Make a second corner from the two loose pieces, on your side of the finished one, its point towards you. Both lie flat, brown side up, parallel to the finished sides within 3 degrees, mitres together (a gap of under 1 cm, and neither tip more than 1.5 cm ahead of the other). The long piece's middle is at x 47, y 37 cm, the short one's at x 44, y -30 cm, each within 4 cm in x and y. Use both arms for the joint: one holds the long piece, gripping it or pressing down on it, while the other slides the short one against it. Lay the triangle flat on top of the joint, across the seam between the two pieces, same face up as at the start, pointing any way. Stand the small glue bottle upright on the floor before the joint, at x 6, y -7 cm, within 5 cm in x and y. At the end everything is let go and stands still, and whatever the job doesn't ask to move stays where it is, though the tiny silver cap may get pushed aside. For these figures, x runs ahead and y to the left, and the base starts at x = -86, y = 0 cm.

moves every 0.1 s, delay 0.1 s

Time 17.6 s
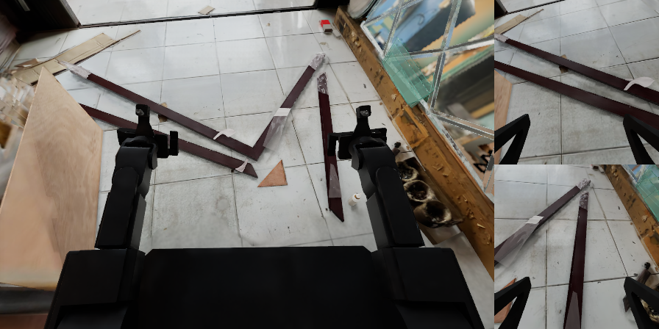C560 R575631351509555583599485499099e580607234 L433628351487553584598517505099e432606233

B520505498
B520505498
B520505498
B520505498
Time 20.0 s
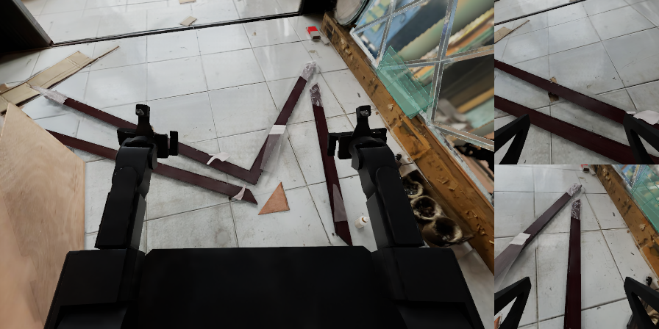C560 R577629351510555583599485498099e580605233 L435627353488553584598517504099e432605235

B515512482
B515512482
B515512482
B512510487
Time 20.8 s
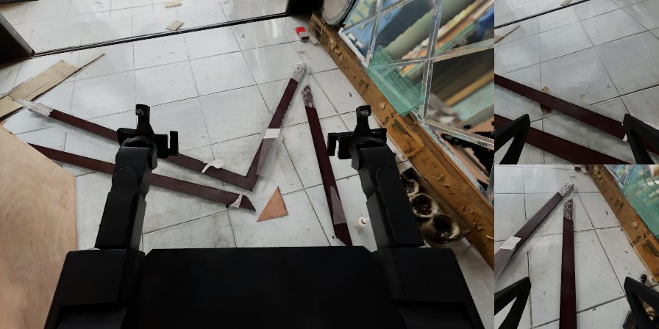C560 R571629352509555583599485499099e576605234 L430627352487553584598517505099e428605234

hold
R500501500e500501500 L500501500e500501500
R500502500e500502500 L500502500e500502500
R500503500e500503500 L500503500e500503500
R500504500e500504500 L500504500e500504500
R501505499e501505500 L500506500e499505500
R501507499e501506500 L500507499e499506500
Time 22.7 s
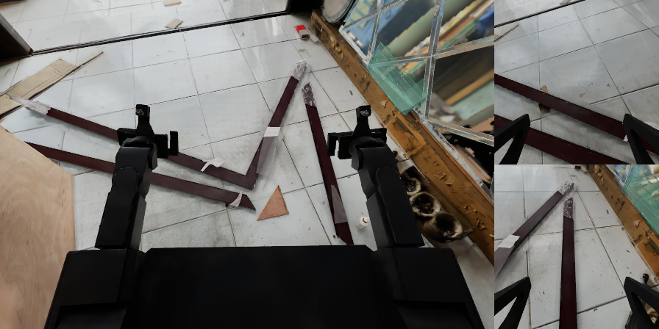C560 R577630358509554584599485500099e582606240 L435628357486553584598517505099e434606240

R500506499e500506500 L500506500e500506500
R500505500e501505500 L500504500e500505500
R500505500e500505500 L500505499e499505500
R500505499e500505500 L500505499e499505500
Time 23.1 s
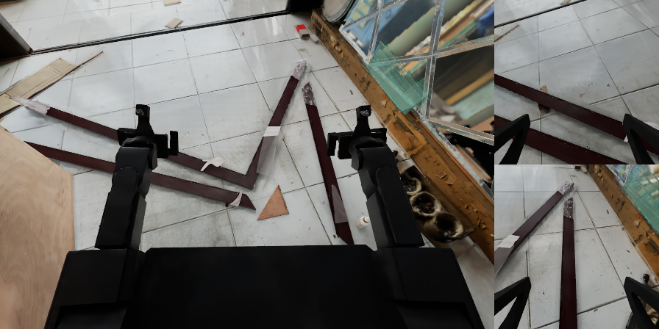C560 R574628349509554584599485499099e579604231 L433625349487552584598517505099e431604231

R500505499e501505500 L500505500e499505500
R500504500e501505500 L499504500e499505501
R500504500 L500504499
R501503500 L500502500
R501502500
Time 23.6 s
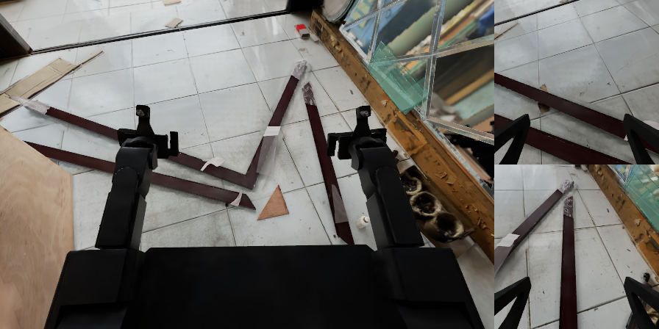C560 R574628349509555583599485499099e579604231 L432626349487553584598517505099e431604231

hold
hold
R498501501e500501501
R491500504500499503500e501500504
R480499508501498506500e501500509
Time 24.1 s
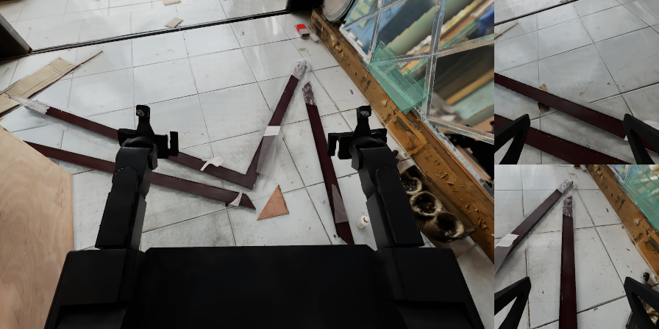C560 R574628349509555583599486499099e579604232 L432626349487553584598517505099e431604231

R469498513501496508500e502499515
R460497516500495510500e503497521
R455498517499495510500e504496525
R449500515498494511500e504495528
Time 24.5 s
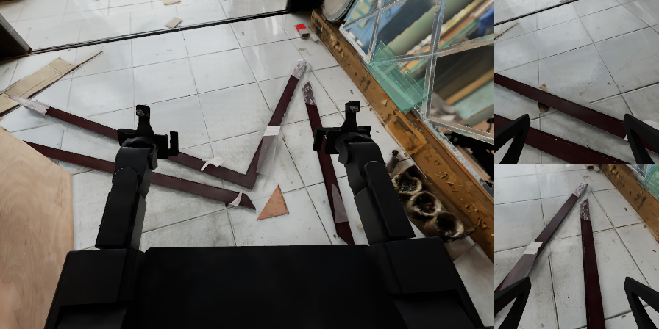C560 R561627353498555584600501502099e579603237 L432626349487553584598517505099e431604231

R445504512496494512500e503493530
R443508508494493512500e503492532
R442512504491493511500e503490534
R446516498489494508500e503488535
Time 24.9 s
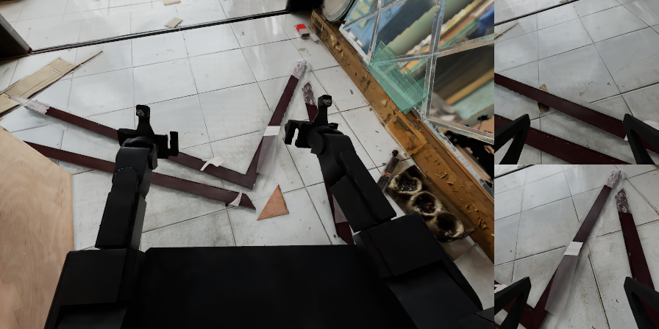C560 R538629356480559578597522508099e580600248 L432626349487553584598517505099e431604231

R448521492487493507500e502487535
R454526485484494505500e501485535
R463531481482495501500e501484535
R471533477482495498500e500483534
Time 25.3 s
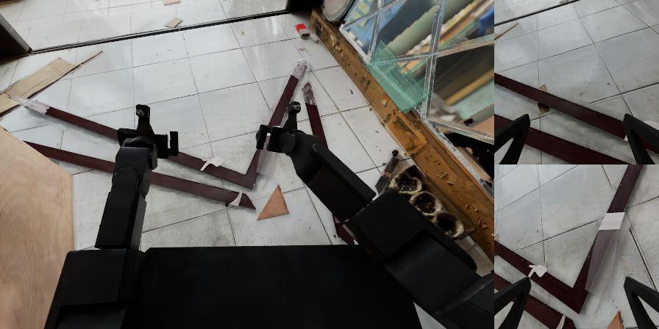C560 R516637350467571562593537507099e580595261 L433626349487553584598517505099e431604231

R482536473481497495500e499482532
R493538470481498493500e500482530
R504538469481499491500e500481528
R514535471483500488500e499481526
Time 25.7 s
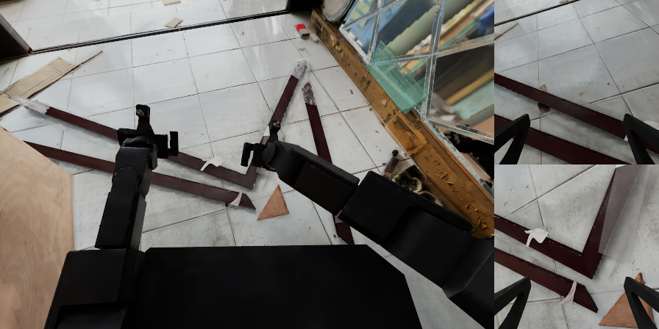C560 R507651337468587537593536498099e579588274 L433626349487553584598517505099e431604231

R522532473484501486500e499482524
R527528475485501486500e498483522
R530524478487502487500e499484519
R534519482489502487500e500486516
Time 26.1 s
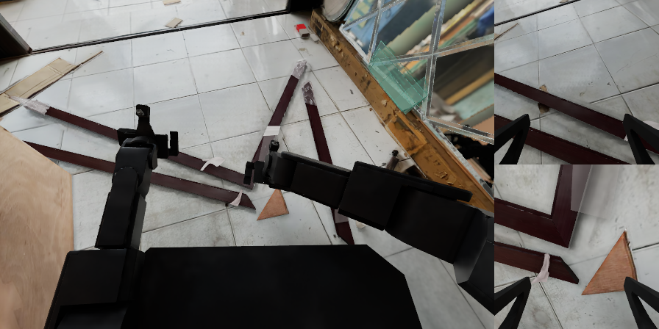C560 R513663323483597514598519489099e577582282 L433626349487553584598517505099e431604231

R533515486491502487500e500488513
R529511489493503490500e500490511
R522507494495502492500e500492508
R517504499498501494500e501495506
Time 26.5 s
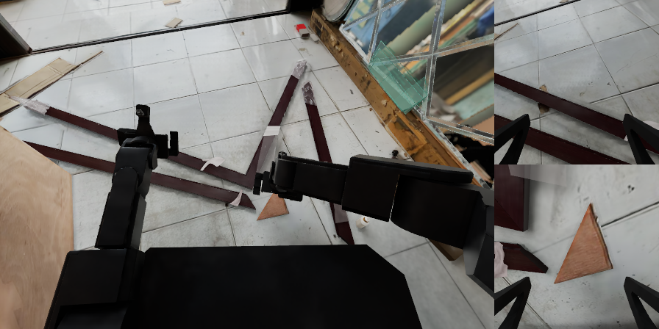C560 R523668316497600501599503484099e576578287 L433626349487553584598517505099e431604231

R511502504e502497503
R506501504
R506501504
R506501504
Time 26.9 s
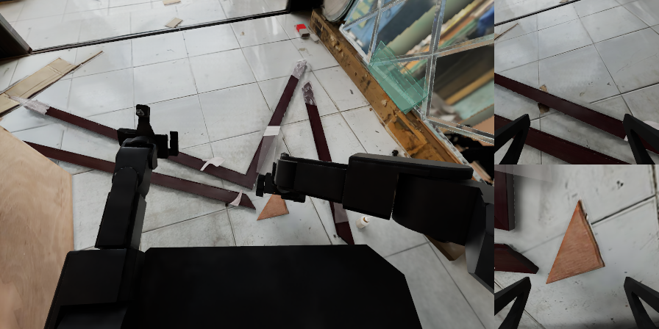C560 R525669315500600500599500484099e576577288 L433626349487553584598517505099e431604231

R506501504
R506500504
R505500504
R503500503
R501501501
hold
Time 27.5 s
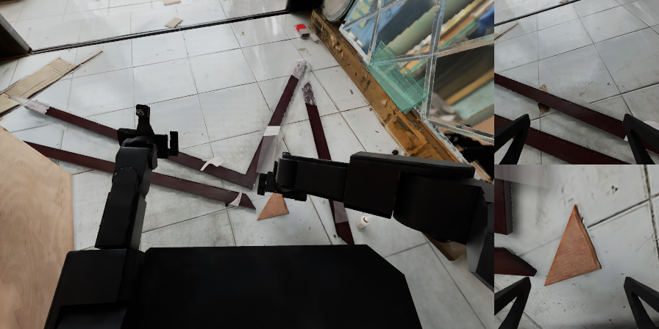C560 R526669316500600500599500483099e577576288 L433626349487553584598517505099e431604231

hold
L501501501e500501501
L502502503501499497500e500501502
L504503505502498494500e501501504
L507505508502497491500e501500508
L508507511501495488500e501500511
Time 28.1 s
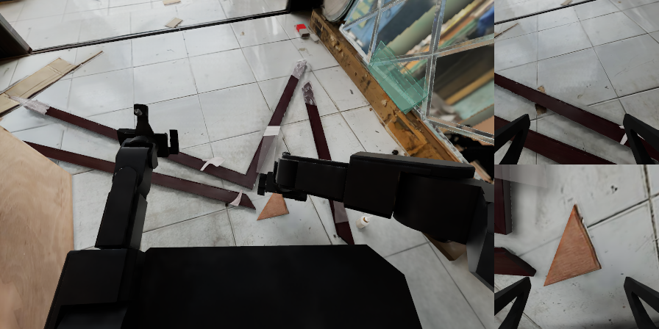C560 R526669316500600500599500483099e577576288 L433625350488551585599511508099e431604232

L508511512501494487500e502500514
L509513513501493485500e503500514
L510518512499492483500e504500516
L511521512499491482500e505499517
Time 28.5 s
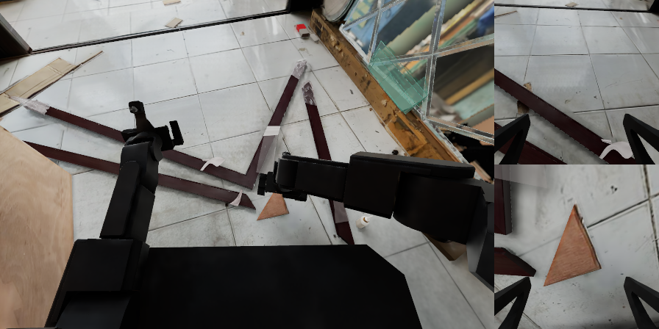C560 R526669316501600500599500483099e577576288 L435626355490550586598489518099e431603236

L512524511497489482500e506499519
L511529508495488482500e506498520
L513531507494487482500e506498521
L513535503491487483500e506497521
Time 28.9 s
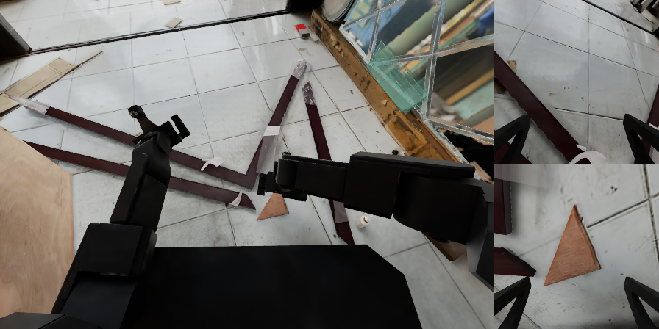C560 R526669316501600500599499483099e577576288 L438633358489554583586463536099e432602243

L515538500489487484500e506496522
L516540496487486485500e506496522
L517541491485487486500e506495522
L519540487483487487500e507495521
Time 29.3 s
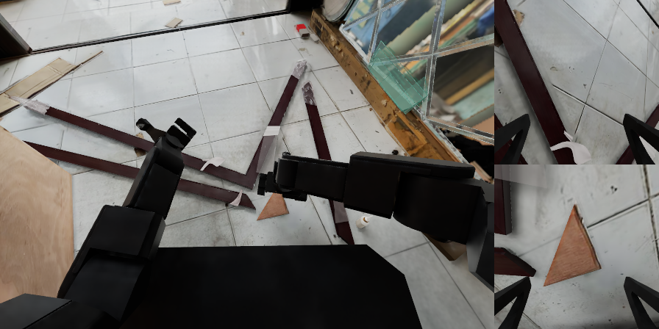C560 R526669316501600500599499483099e577576288 L442646357487568572564451559099e434600251

L520539483482488489500e507494521
L522536480482490490500e507494521
L522534476481491492500e506494519
L521531473480492493500e506493519
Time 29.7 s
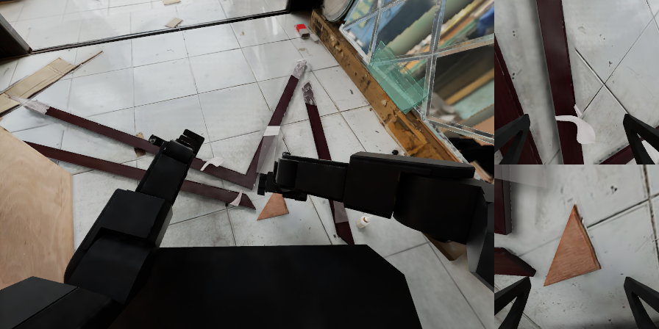C560 R526669316501600500599499483099e577576288 L450659350490586551543458580099e435597258

L521525473480493494500e507493519
L520520474481494495500e506493517
L519516475482496495500e506494516
L517513475484497496500e505494514
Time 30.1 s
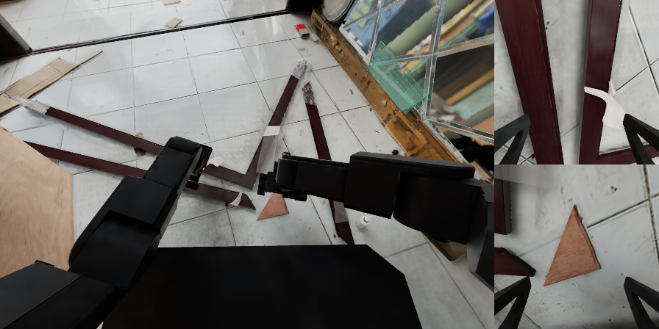C560 R526669316501600500599499483099e577576288 L458668339495597525530478593099e437595265

L516510476485497497500e504495512
L511508480487499499500e504496510
L511505485490499498500e504496509
L510504488493500498500e503498507
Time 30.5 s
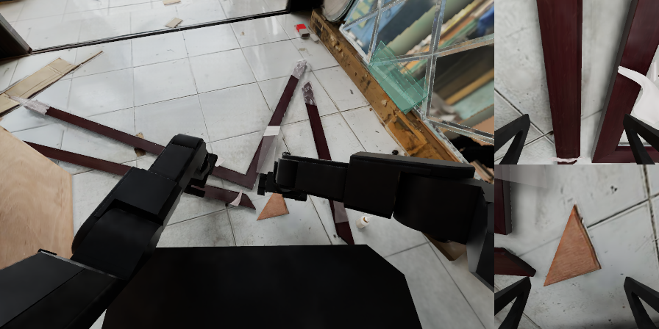C560 R526669316501600500599499483099e577576288 L463670330499600506526494596099e438592268

L505504492495500500500e503499504
L503503496497500500500e503500503
L503502499
L503502499
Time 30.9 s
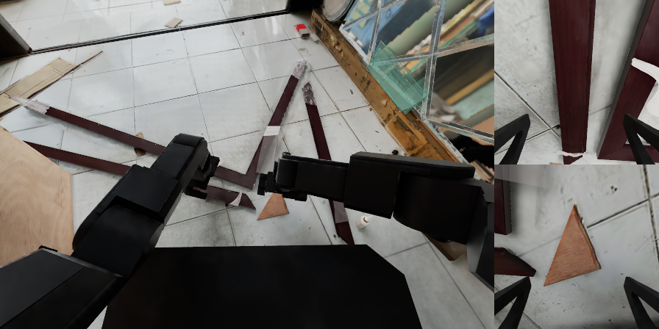C560 R526669316501600500599499483099e577576288 L464671328500600501526499597099e438592270

L502502499
L502502499
L501502500
L500502500
hold
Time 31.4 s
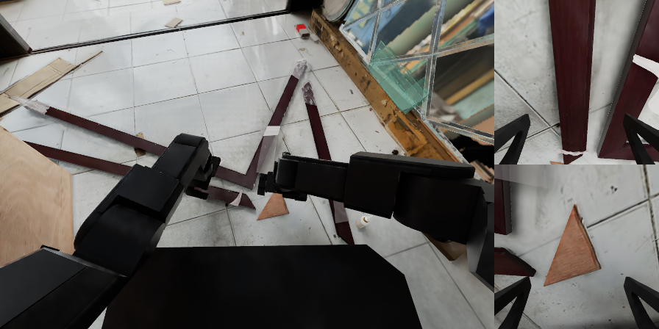C560 R526669316501600500599499483099e577576288 L465671328500600501526499597099e439592270

hold
hold
R500505500
R500510500
R500517499
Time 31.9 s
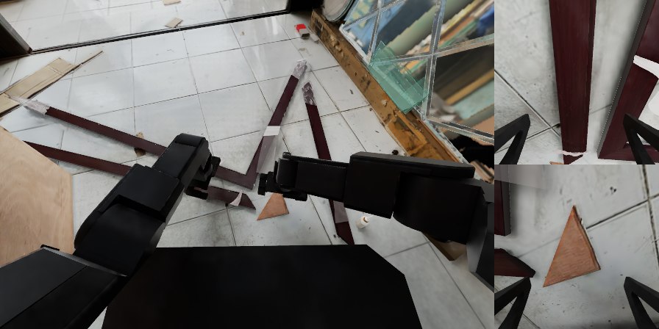C560 R527669317501600500599499483099e576577288 L465671327500600500526500597099e439592270

R496522496
R494526492
R496528491498499500500
R499524494
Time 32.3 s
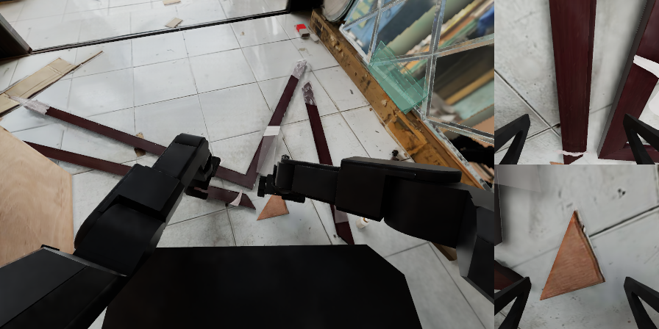C560 R526676317500600501599500484099e572579287 L465671327500600500526500597099e439592270

R500521495
R499516495
R497512494
R497508494
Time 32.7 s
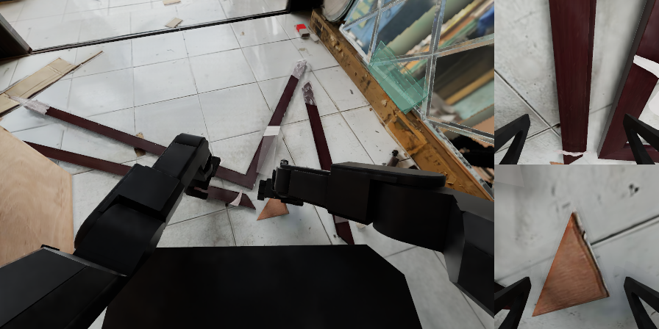C560 R527682317501600500599499484099e568581286 L465671327500600500526500597099e439592270

R497505495
R496504495
R495503495
R495503495
R495503495
R496503496
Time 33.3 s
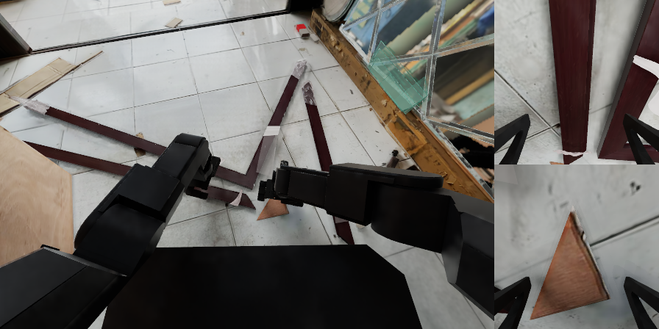C560 R527683317501600500599499484099e568581286 L465671328500600500526500597099e439592270

R497502497
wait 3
R498502499
R497503498
R498505498
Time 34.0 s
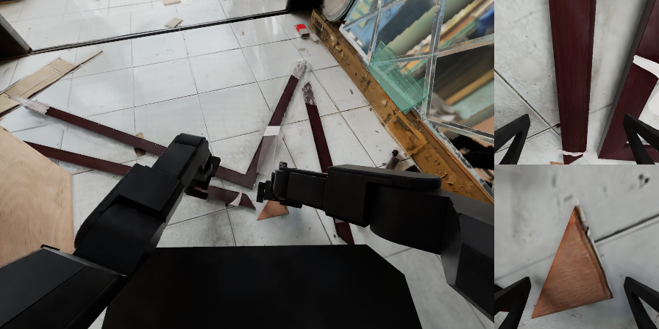C560 R526684316500600500599500484099e567582285 L465671327500600500526500597099e439592270

R500506499
R503506500
R503506500
R502505500
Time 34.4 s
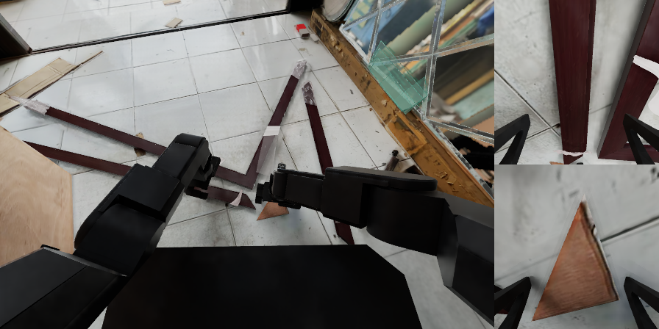C560 R525685315500600500599500484099e566582285 L465671327500600500526500597099e439592270

R502503500
R502502500
R502502500
R502502500
R502502500
R502502500
R502502500
R502502500500500500494 L499505500
R502501500500500500494 L499508499
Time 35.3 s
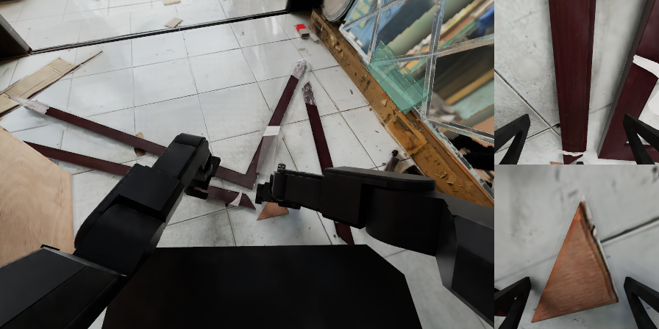C560 R525685315500600500599500484098e565582285 L465671328500600500526499597099e439592270

R502501500500501500482 L498515497499500501490
R502501500500501500485 L499520497499500501490
R502501500500500500460 L498522496498500501488
R502501500500500500468 L497522494498500501494
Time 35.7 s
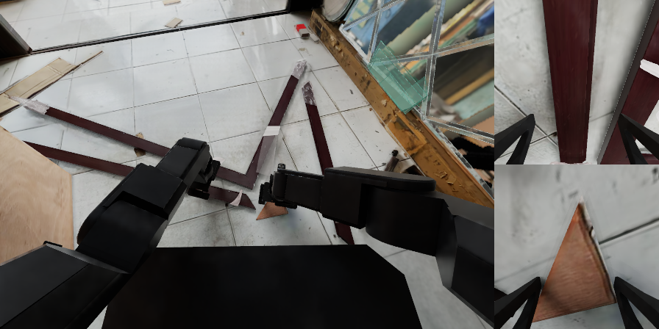C560 R525685315500600500599500485076e565582285 L465676328501600501525499597087e440591272

R501501500500500500472 L495520494498500501491
R500501500500500500472 L497518494498500501495
R500494500500500500472 L497513496
R500487500 L499508497
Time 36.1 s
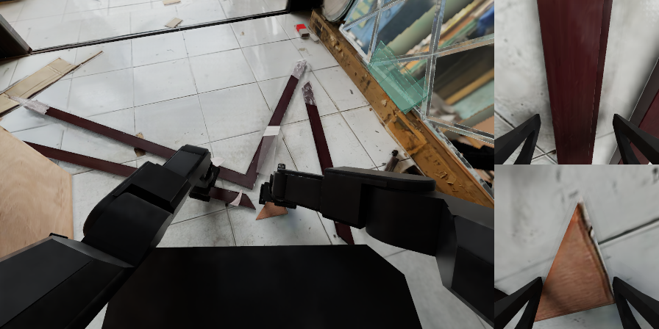C560 R525685315501600500599499484074e566582285 L464683327501600500525500597077e442589275

R501475502 L499504498
R501466504 L499503499
R511462509502498503490 L500502500500501500460
R519461512502496504490 L500501499500501501460
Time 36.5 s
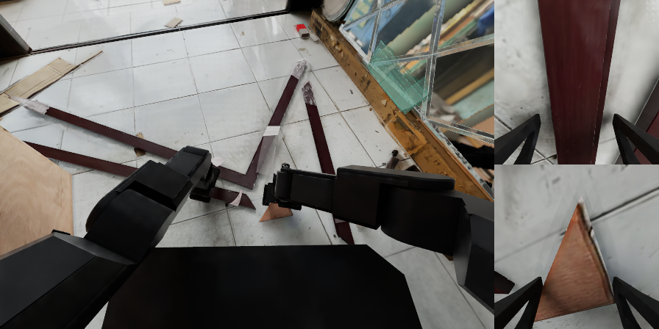C560 R528678312502600499599497484074e574580285 L464684326500600499525501597070e443589276

R541466509502496502490 L499501500501501501468
R555471506502495501490 L501501501501501500485
R563474503501494500490 L500500501501500500485
R564474503501494500490 L500500501500500500485
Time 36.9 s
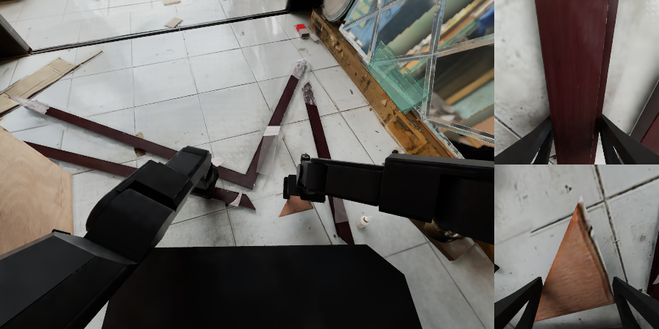C560 R545668313500600499599500489074e593571285 L464684327500600499525500597047e443589276

R561474502502494501490 L500498502
R561476498502494500490 L500496500
R559483484502494500490 L502495500501501499490
R555487474501494500490 L504495500501502498490
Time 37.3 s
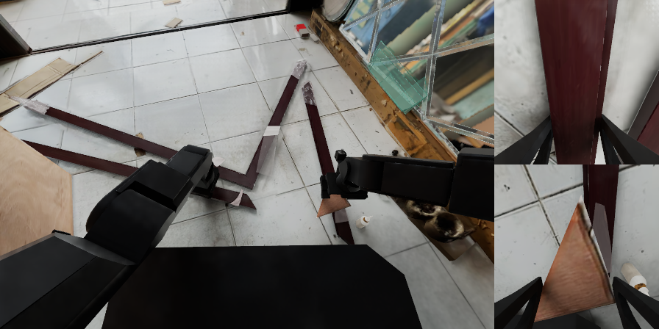C560 R571660311500600499600500497074e613559279 L465683327500600499526501597047e443589275

R548493460500493500490 L505497497501503499490
R542498450500493500490 L504498496501503500490
R532501437498494500490 L508499494501504500490
R525500434498494501490 L509499493501505500490
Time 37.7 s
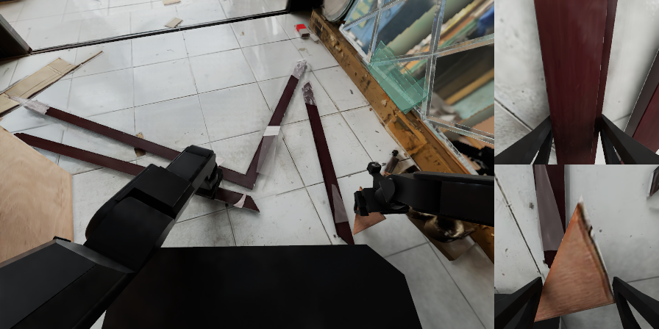C560 R591658297501600502600499506074e628550267 L469682325501600499530500595047e443591273

R517499433499494502490 L514500491501505499490
R515499431499494501490 L517500488501505499490
R511503437498495501490 L516501486500502500490
R509506445498496501490 L517502487
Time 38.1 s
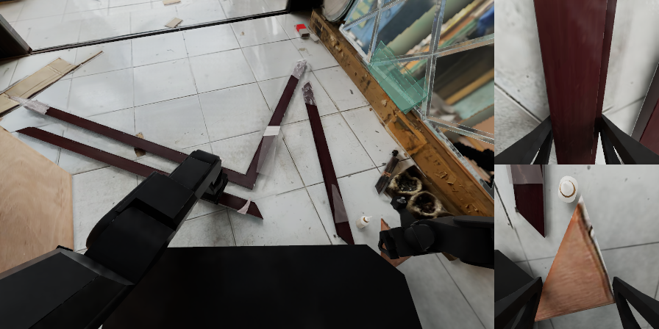C560 R601658271501600502599499513074e636546255 L473682320501600499536500593047e443593269

R506513461499496501490 L518501493
R506518468498498501490 L516500498501501498490
R506526483 L512500500
R507533493 L510501499500502499490
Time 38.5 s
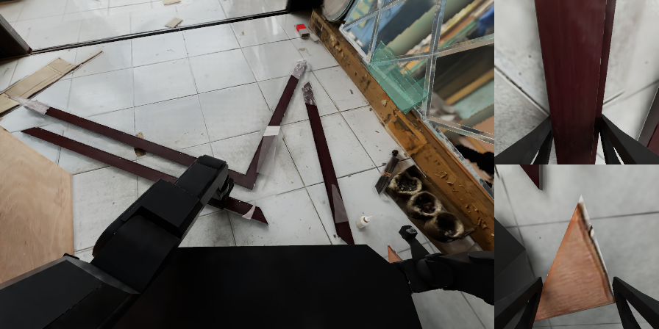C560 R603663256499600501598501517074e637548250 L477682317500600500537501593047e446595267

R500537500 L509502499
R500538500 L507502499
R504535500 L504503497
R505532501 L503503497
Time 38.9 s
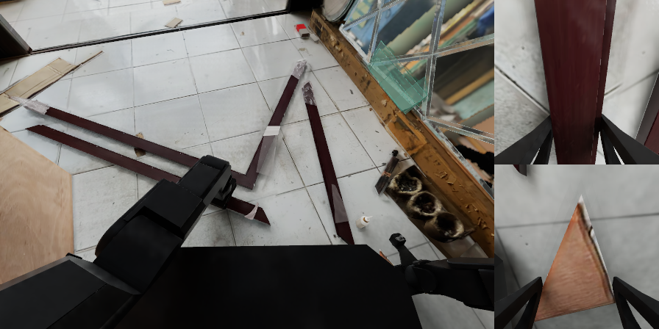C560 R603676255498600501598501519074e632557252 L479682317500600500538500592047e446595267

R505523503 L502503497
R503517503 L502503497
R503510503 L502502497
R501507502 L502502498
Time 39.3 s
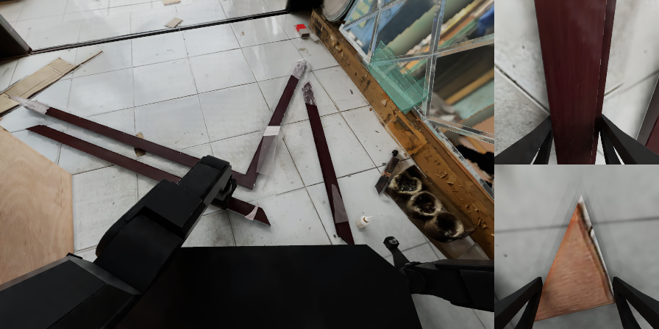C560 R604684254500600500598500519074e628563253 L479682317500600500538500592047e447595267

R499504502 L502502499e497499503
R498503502 L501502499e497499503
R497503502 L496500502
R497503503 L493499505
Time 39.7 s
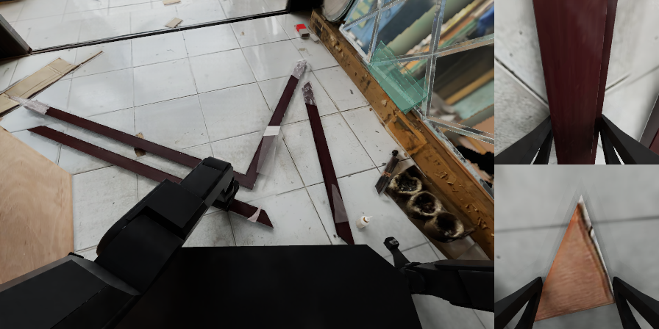C560 R605685254500600500598500519074e628564253 L481683315502600498539501592047e447595267

R498502502 L497499504
R500502501 L498499504
R501501501 L498499503
L498500502
